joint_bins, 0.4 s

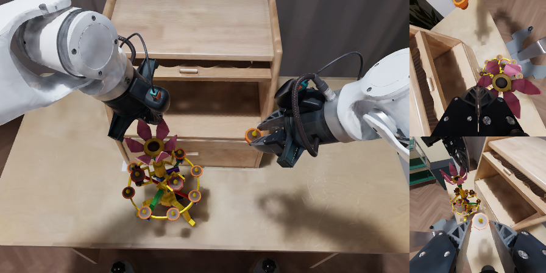R joints 47 -15 -32 -116 75 50 43, 394 -143 366, 27 58 -77, 91 -42 -1, 34. L joints -33 -51 18 -98 -38 27 -67, 438 44 363, 18 -29 -94, -87 39 -29, 0. Camera 94 -45 861, 52 -1 -85, -1 -100 0

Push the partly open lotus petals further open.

128 128 128 128 128 128 128 0 120 132 125 128 126 128 119 116
